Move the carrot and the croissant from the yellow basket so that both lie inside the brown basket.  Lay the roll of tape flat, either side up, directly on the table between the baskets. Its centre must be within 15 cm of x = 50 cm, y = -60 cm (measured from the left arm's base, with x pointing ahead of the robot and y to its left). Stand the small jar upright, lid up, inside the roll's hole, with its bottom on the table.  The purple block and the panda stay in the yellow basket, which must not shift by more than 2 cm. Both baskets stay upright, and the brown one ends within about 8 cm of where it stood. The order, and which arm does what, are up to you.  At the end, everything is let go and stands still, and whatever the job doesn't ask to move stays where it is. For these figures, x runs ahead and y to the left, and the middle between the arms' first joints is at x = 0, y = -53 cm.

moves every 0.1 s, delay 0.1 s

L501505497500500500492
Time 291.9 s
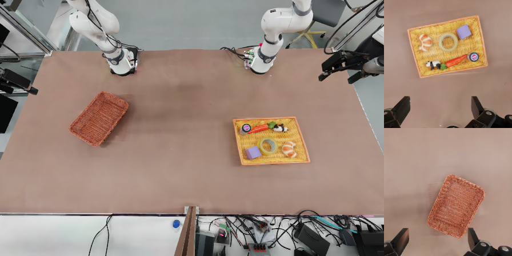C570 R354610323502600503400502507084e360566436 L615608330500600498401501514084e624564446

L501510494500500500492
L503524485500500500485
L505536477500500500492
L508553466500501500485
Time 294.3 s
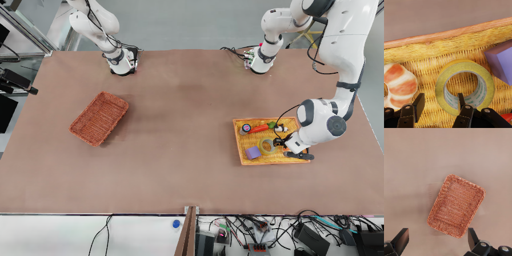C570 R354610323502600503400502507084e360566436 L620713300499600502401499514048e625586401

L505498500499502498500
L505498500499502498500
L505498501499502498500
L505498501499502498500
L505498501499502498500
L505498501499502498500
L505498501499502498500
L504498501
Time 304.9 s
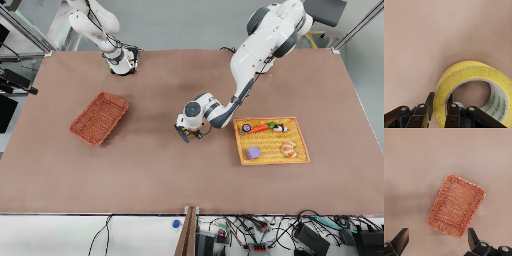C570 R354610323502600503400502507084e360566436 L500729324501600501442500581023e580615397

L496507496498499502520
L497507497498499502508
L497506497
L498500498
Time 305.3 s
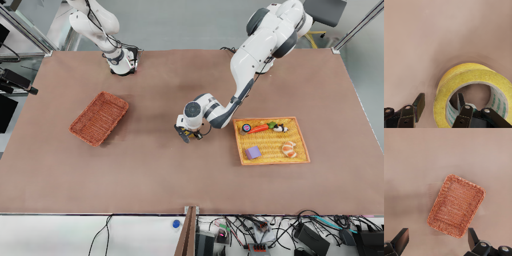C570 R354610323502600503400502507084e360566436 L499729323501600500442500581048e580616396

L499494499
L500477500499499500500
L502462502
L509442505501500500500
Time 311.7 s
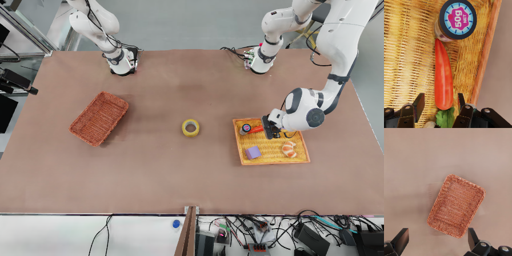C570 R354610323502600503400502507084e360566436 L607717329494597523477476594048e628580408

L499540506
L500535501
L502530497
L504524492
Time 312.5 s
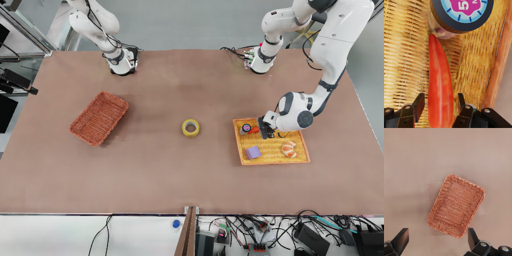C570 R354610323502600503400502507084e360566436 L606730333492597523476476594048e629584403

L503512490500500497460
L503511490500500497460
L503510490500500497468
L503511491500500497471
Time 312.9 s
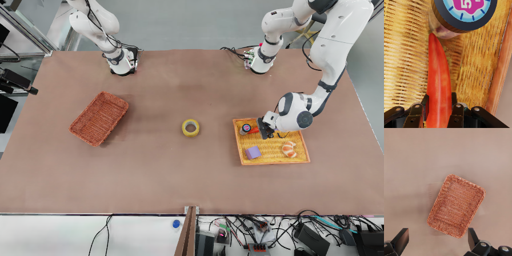C570 R354610323502600503400502507084e360566436 L606731333491597523476476594029e629585403

L503511491500500497471
L503504491501500497471
L503498491501500497490
L503480492501500497490
L503463494501500497490
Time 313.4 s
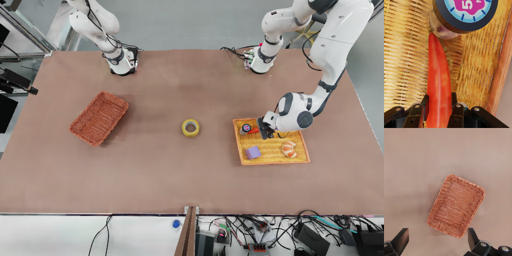C570 R354610323502600503400502507084e360566436 L606730332491597522476476594029e629584403

L499439498502500497490
L493421501502499497490
L471421510502497498490
L451430518501495498490
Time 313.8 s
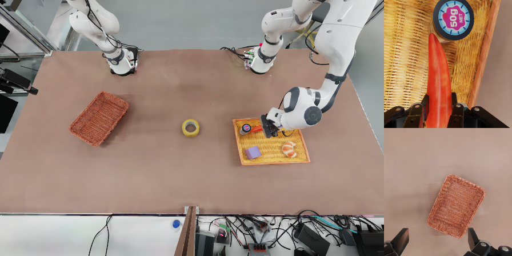C570 R354610323502600503400502507084e360566436 L605715331493597522476477594029e627579410

L432452527502493498490
L422472534502492498490
L417489537502491498490
L417497537502490498490
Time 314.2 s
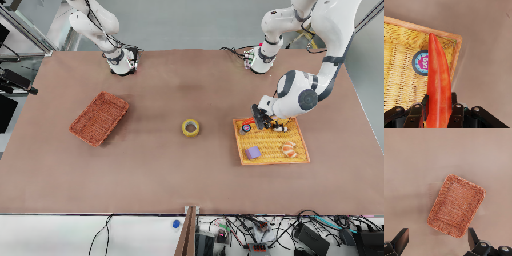C570 R354610323502600503400502507084e360566436 L585699338491597522471477593029e622572421

L417500534502489498490
L417501530501489498490
L417500528500488499490
L415501527500488499490
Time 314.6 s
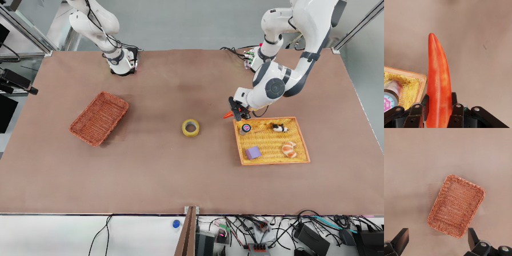C570 R354610323502600503400502507084e360566436 L559698350490597522463476589029e616571423

L414504527500487500490
L412506526501487500490
L409511525501488500490
L407515523502488500490
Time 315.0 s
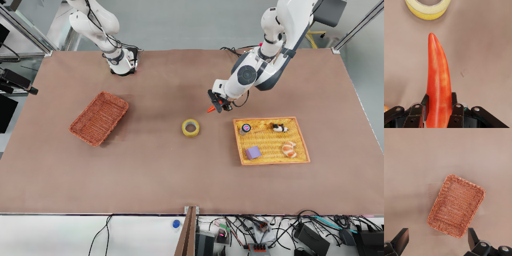C570 R354610323502600503400502507084e360566436 L534697361489597520453477585029e610572424

L409525520502489500490
L412534517502490500490
L426547510501491499490
L439555505500492498490
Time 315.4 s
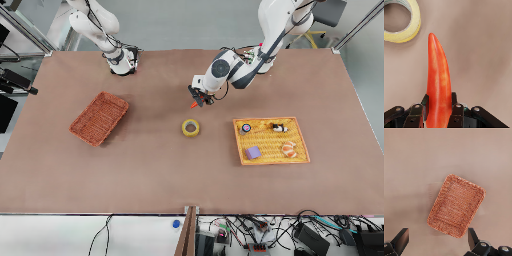C570 R354610323502600503400502507084e360566436 L509702372485597520445475580029e601577419

L458557497500494497490
L472555493500495497490
L482543489499497498490
L488533488498498498490
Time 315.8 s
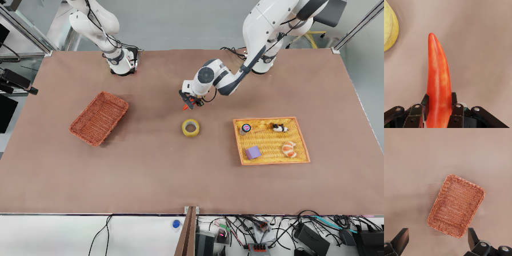C570 R354610323502600503400502507084e360566436 L498716375483596521441473576029e593586412

L492521488498499497490
L493513490498499497490
L493508490498499497490
L493508491498499497490
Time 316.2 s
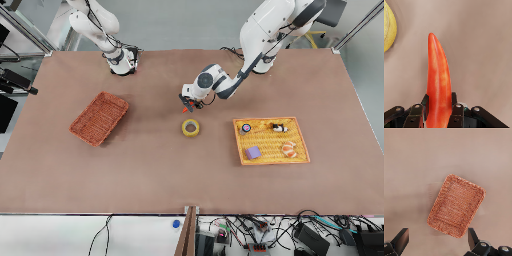C570 R354610323502600503400502507084e360566436 L497721374483596521440473576029e591589409

L494508492498499497490
L494509493498499497490
L494509493498499497490
L494509493498499497490
L494509493498499497490
L494509493498499497490
L494508494499500497490
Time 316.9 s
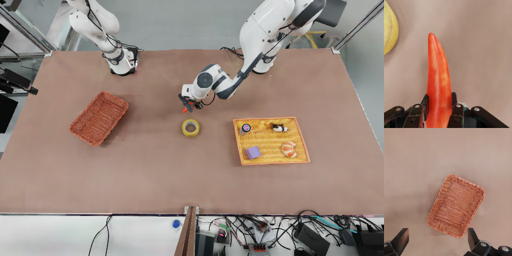C570 R354610323502600503400502507084e360566436 L496721373483597520440474576029e591589409

L495507496
L498505498
L501502499
L503500499
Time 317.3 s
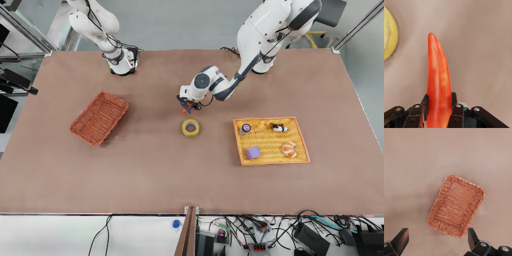C570 R354610323502600503400502507084e360566436 L494723372484597519440475576029e589591408

L503499500
L503499500
L503499500
L503500501
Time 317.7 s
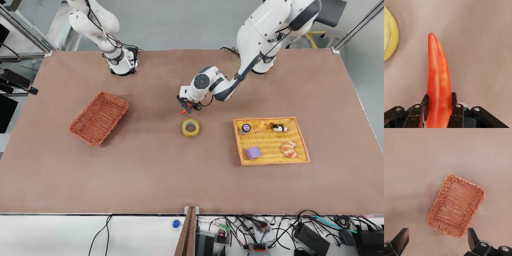C570 R354610323502600503400502507084e360566436 L494723372484597519439475576029e589592408

L503500501
L503500501
L503500501
L503500501
L502500500
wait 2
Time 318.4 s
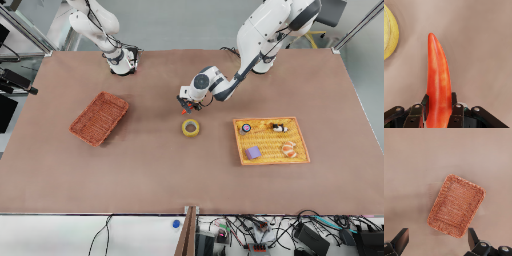C570 R354610323502600503400502507084e360566436 L495723372485597519439476576029e589592408

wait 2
L500505500
L499511500499500501490
L498518499
L496523498
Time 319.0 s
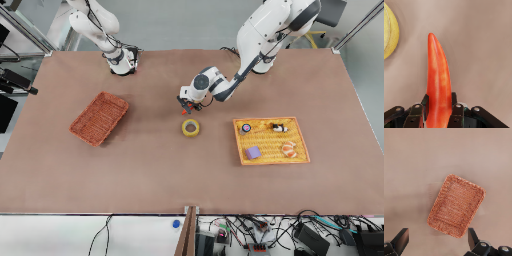C570 R354610323502600503400502507084e360566436 L496724372486597520439476576029e589592407

L494524497
L493522497498499503490
L493518497498499503490
L494515497498499503490
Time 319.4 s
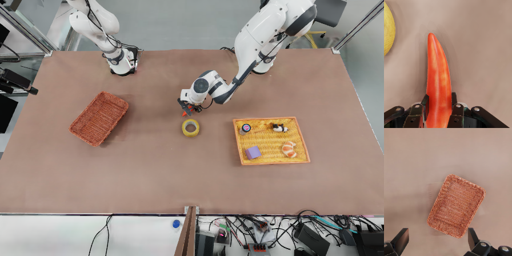C570 R354610323502600503400502507084e360566436 L496731372486597520439476576029e587595405

L495509497498499502536
L495506497498500502536
L496506497499500502536
L496506498499500502527
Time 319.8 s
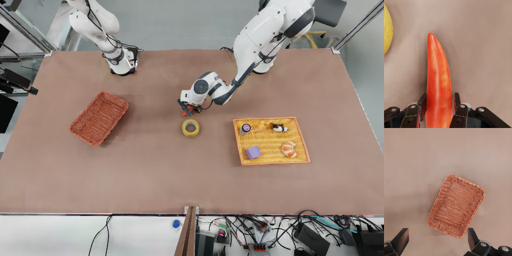C570 R354610323502600503400502507084e360566436 L495733372486597519439476576044e586597405

L496504497499499502514
L496503497
R506502502500502500500 L497496498
R511504504500503500500 L498489499
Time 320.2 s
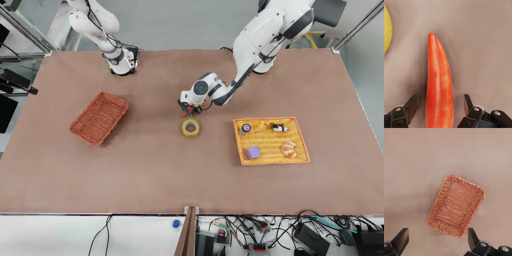C570 R354610323502600503400502507084e360566436 L495734372486597520439476576065e586597404

R527510509500505500494 L499473500499500501500
R541514515499507500494 L501457502
R559520523499508500492 L507434501500499500500
R571524530498509500500 L513418500500498499500
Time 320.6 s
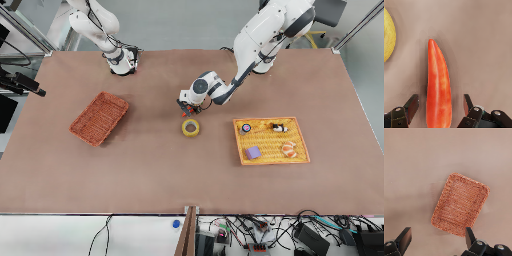C570 R361613323502600504401502511078e361566437 L494729371485597518440476576065e587595406

R578527536498510500495 L534418491499495499500
R581528539498510500500 L552426483499492499500
R580529540498511500495 L571448477499490499508
R579530539498512499500 L583466475499489498508
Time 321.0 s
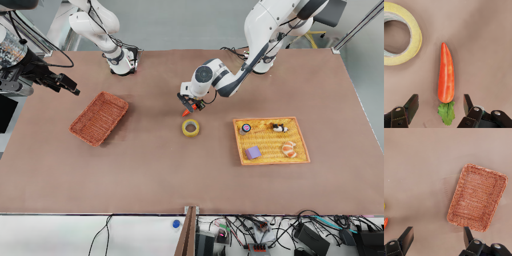C570 R385621331501600504402500520073e365564445 L501706364487598515436481574065e595584413

R578530538498513499495 L588483474498489498510
R578530537498513499500 L588492474498488498500
R578530536498514499495 L586496475497488498506
R578529535498514499500 L583497474497487498500
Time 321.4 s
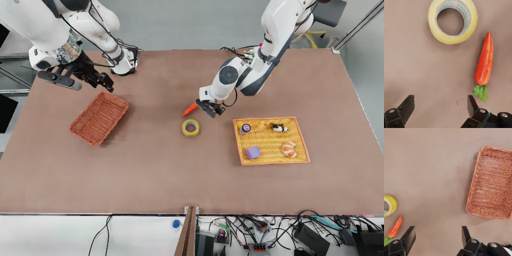C570 R411630341500600503405499531068e367564450 L526700351491599510425487565075e604576418

R577529534499514498495 L581496472496486498506
R577529532499514498500 L580496470495486498500
R576533530499515498500 L581496468494486497506
R578537527500515499500 L581497468493486496500
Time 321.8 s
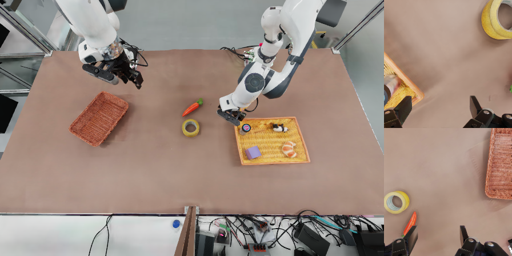C570 R435639351500600501410500544063e371564451 L551700340495600507415492553081e611574421

R577543525500514499500 L582498467493485494500
R576546522500514500500 L581498467494484494500
R572552518500513500500 L579498466494484494500
R570555517500513501500 L578497465494484494500
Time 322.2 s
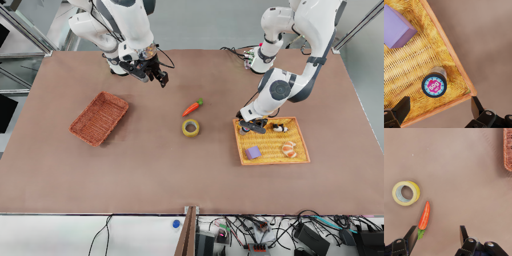C570 R459651361501600500417501556063e375565446 L577700328502600502408501539084e615573420

R566559515500512500500 L576496462495485494500
R565562513500512500500 L575497459496485494500
R560568511500511500500 L574502457497486495500
R556573510500511500500 L574507457498487495500
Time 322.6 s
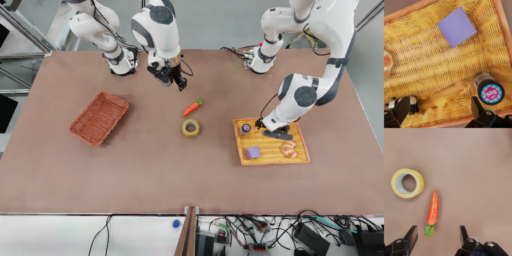C570 R478669368500600500425500566063e383569435 L602698317510600498403510523084e620574418

R549578507500510500500 L573513457499488495500
R542581505500509500500 L572518458500489495500
R531576501500509500500 L562524462500490496500
R523571498500508500500 L554528465500491496500
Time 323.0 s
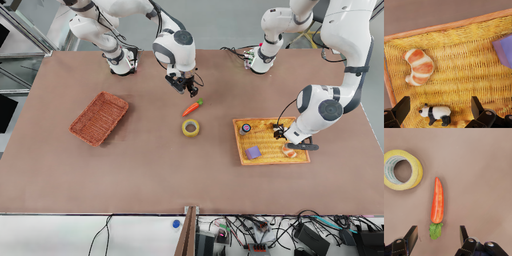C570 R491693373500600500431500573063e393578423 L626701305516599498402516510084e623579410

R516558495500506500500 L538532474500493497500
R512547494499505500500 L526534480500495498500
R509532494498503500500 L513529486
R507522494 L506522490
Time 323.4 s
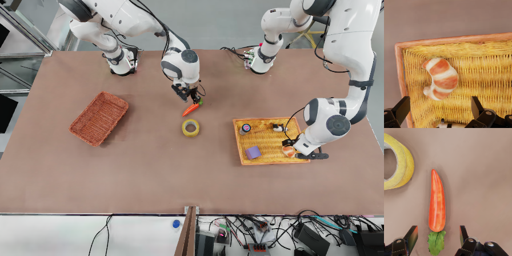C570 R495712374500600502435499576063e400586416 L638710298520598501402520503084e625586401

R506511495 L502512492
R505504495 L501505493
R504500495 L501501494
R504500495 L501500495
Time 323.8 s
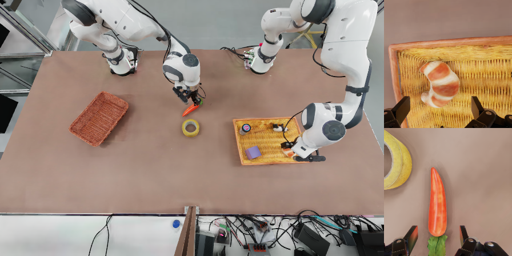C570 R495716374500600501436499577063e402589415 L639715297520598502402520502084e626589398

R503501497 L501500496
R502501497 L501501496
R502502498 L501501496
R501502497 L501501496
R501502498 L501501497
R501502498 L501501497
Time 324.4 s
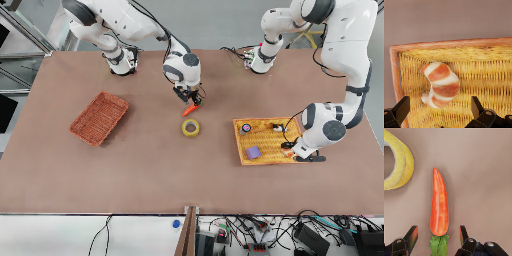C570 R496716373500600501436499577063e402589415 L639714297520598502402520502084e626589398

R502502498 L501501498
R502502498 L501501498
R502502498 L501501498
R502502498 L501502499
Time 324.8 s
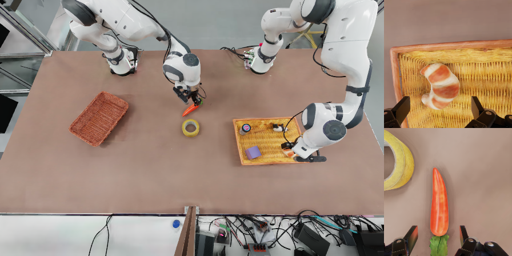C570 R496716373500600501436499577063e402589415 L639714296520598501402520502084e626589398

R502502498 L501502500
R502502498
R501501499
hold
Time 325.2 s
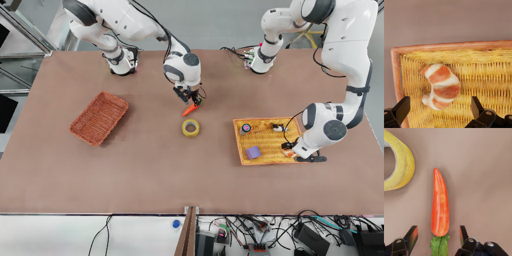C570 R496716373500600500436500577063e402589415 L639714296520598501402520502084e626589398

hold
hold
L499501501
L499501502
